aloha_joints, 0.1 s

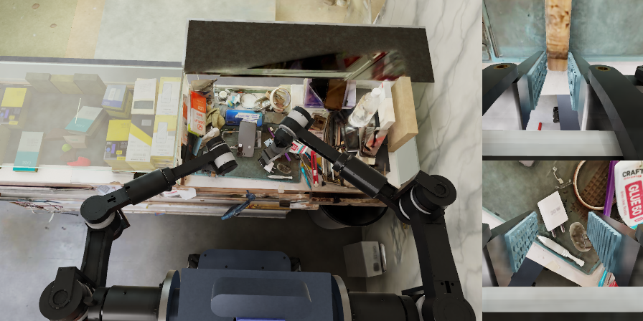R joints -8 89 -52 76 79 19, 502 -85 105, 16 -1 -99, 55 -83 9, 47. L joints 17 84 -64 -73 85 -54, 455 143 32, 1 8 -100, -10 -99 -8, 20. Camera 79 39 1330, 32 0 -95, 3 -100 1
[0.296, 1.471, -1.114, -1.267, 1.481, -0.945, 0.24, -0.147, 1.561, -0.905, 1.325, 1.386, 0.327, 0.56]

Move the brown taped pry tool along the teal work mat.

[0.319, 1.496, -1.092, -1.249, 1.472, -0.976, 0.00, -0.147, 1.561, -0.905, 1.325, 1.386, 0.327, 0.58]
